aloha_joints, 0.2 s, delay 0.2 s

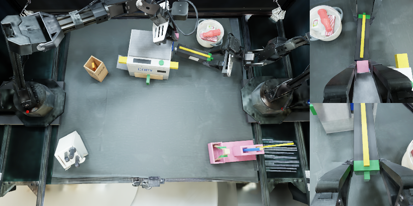R joints -67 2 74 122 57 -168, 178 -226 62, 23 87 -43, 97 -25 0, 36. L joints 28 27 -18 -27 50 45, 212 -88 175, -8 -63 -77, -99 13 0, 18. Camera -236 -4 906, 25 0 -97, -1 -100 0
[0.489, 0.473, -0.315, -0.464, 0.875, 0.790, 0.30, -1.173, 0.043, 1.299, 2.137, 0.998, -2.927, 0.61]

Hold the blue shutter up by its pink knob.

[0.489, 0.447, -0.394, -0.439, 0.954, 0.741, 0.00, -1.173, 0.043, 1.299, 2.137, 0.998, -2.927, 0.00]
